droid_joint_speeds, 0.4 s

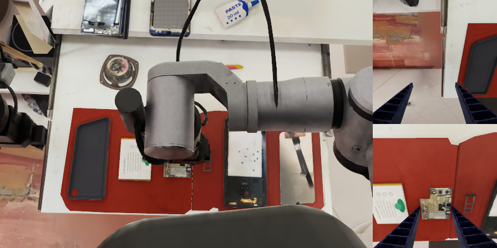R joints -75 -27 74 -95 -70 83 1, 289 -6 16, 0 0 -100, -13 -99 0, 56. L joints -68 77 -71 -106 86 74 50, 339 282 77, 0 0 -100, -14 -99 0, 78. Camera 140 -8 833, 26 -3 -96, -11 -99 0

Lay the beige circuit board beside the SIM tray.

[-0.02, -0.02, -0.02, -0.03, -0.03, 0.03, 0.01, 0.38, 0.00, 0.00, 0.00, 0.00, 0.00, 0.00, 0.00, 0.24]
